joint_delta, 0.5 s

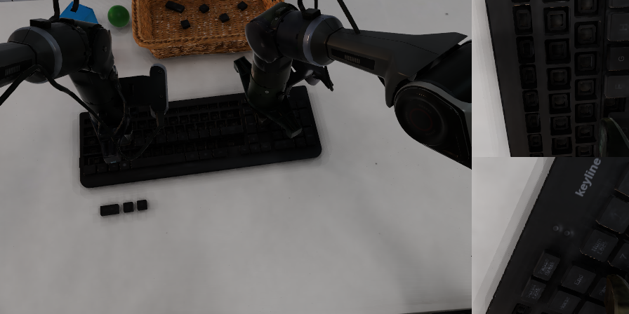R joints 33 136 -101 -4 58 96, 394 -66 34, 1 0 -100, -89 -45 -1, 3. L joints -19 123 -78 0 49 69, 374 178 57, -1 1 -100, -100 -4 1, 13. Camera 7 26 684, 44 -5 -90, -11 -99 0

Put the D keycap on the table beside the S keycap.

R495528517501453496501 L483481532497487483487
